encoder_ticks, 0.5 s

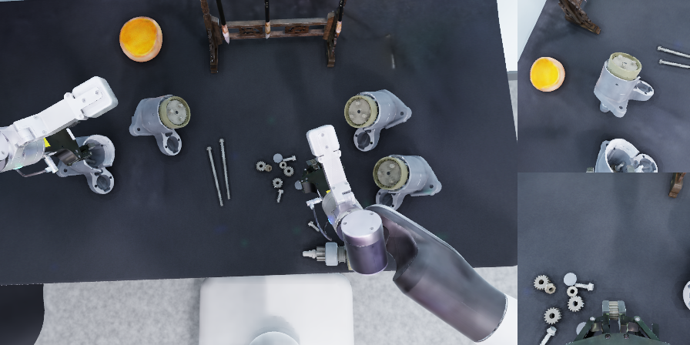R joints 31 37 -62 -105 78 36 -48, 449 -62 40, 60 23 -76, 37 -93 1, 10. L joints -74 72 77 -100 -21 54 -52, 462 360 180, 34 -7 -94, -81 -53 -26, 41. Camera 294 10 868, 16 5 -99, 4 -100 -4
2406,2470,1344,856,2934,2461,1498,10,1205,2870,2926,905,1813,2657,1459,41

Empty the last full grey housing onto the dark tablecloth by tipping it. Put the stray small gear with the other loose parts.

2396,2460,1325,887,2907,2438,1522,0,1316,3016,2846,869,1504,2579,1658,41
